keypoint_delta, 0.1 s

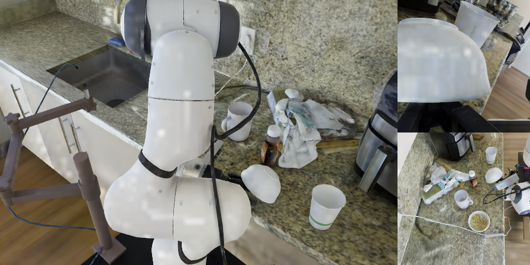R 166 751 635, 93 15 -35, -26 -41 -88, 76. Camera 816, 0 63 78, 100 0 0

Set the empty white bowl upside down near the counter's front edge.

R501501498497503497499512502
